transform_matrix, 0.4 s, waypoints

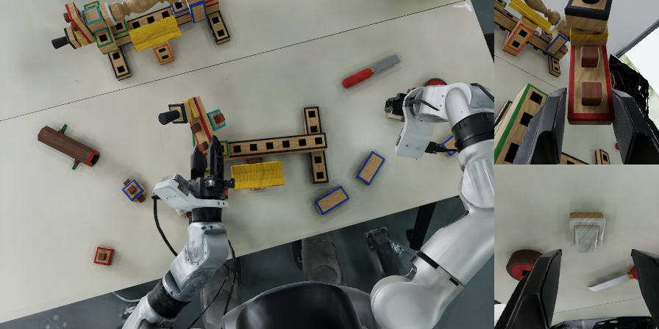R 316 -320 55, 25 -8 -97, 39 92 3, 50. L 307 66 165, 98 -20 -7, -10 -72 68, 31. Camera 146 32 834, 16 -4 -99, -22 -98 0
right matrix: -0.888 0.387 0.247 0.316 0.381 0.922 -0.076 -0.320 -0.257 0.026 -0.966 0.055; gripper: 0.050
left matrix: 0.184 -0.099 0.978 0.307 0.661 -0.724 -0.198 0.066 0.727 0.683 -0.067 0.165; gripper: 0.031

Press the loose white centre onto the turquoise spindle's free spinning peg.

right matrix: -0.890 0.392 0.234 0.313 0.381 0.920 -0.091 -0.323 -0.251 0.009 -0.968 0.052
left matrix: 0.183 -0.098 0.978 0.307 0.663 -0.723 -0.196 0.066 0.726 0.684 -0.068 0.164; gripper: 0.000
